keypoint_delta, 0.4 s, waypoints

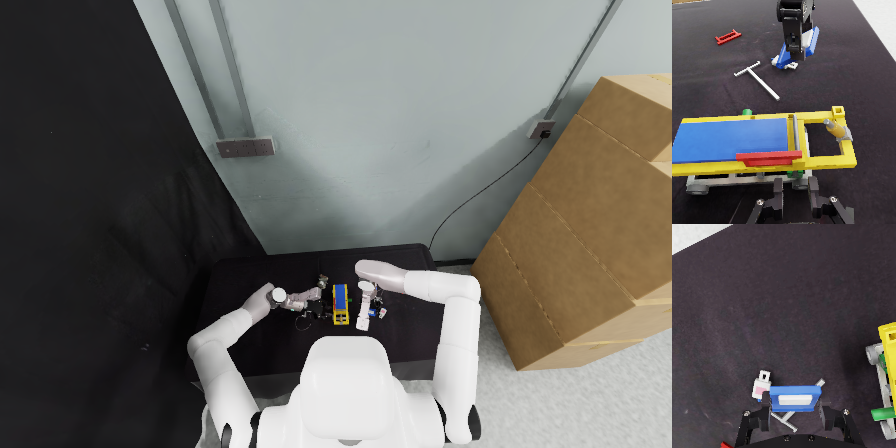R 121 1080 484, 10 99 -6, -96 11 27, 45. L -63 1124 501, 82 57 3, 2 3 -100, 24. Camera 1181, -2 74 67, 100 3 0

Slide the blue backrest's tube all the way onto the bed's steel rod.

R448488519469501472488487435 L500500500500500505500500496
